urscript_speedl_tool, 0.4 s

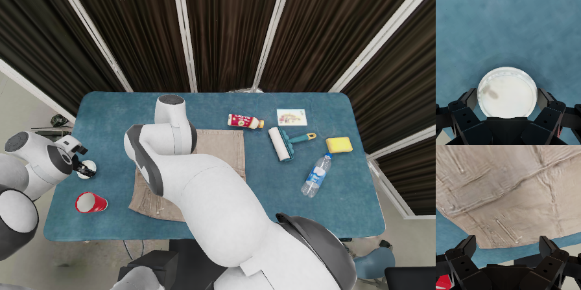R -190 756 177, -21 89 -40, 89 1 -46, 85. L -573 861 206, 0 100 0, 85 0 -53, 79. Camera 884, 1 94 35, 100 -2 0

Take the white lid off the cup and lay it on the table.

speedl(in_tool([0.096, 0.079, -0.072, -0.22, 0.31, -0.57]), a=5) # right
rq_move(1) # right
speedl(in_tool([0.000, 0.000, 0.000, 0.01, 0.00, 0.00]), a=5) # left
rq_move(0) # left
